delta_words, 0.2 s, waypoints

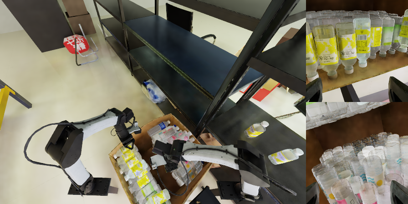R 69 766 176, -14 99 8, -32 -12 94, 78. L -152 742 264, 22 93 -31, 55 -38 -74, 72. Camera 791, 0 78 62, 100 1 0

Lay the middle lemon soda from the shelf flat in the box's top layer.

R right 82 up 26 near 3 tipnear 14 cw 8 tipleft 1 close 1 L right 0 open 1
